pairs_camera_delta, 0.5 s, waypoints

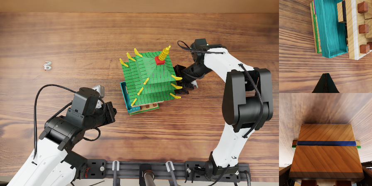R 120 -26 840, -66 42 63, 24 91 -35, 63. L -92 65 727, 46 -11 88, 83 -29 -47, 0. Camera 837, -1 -36 -93

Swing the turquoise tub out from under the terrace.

R: position x=+3 y=+8 z=+7 rotation rx=-1.2 ry=+1.1 rz=-0.4 grip=-40 | L: position x=+32 y=-8 z=+31 rotation rx=+0.2 ry=-0.4 rz=-1.7
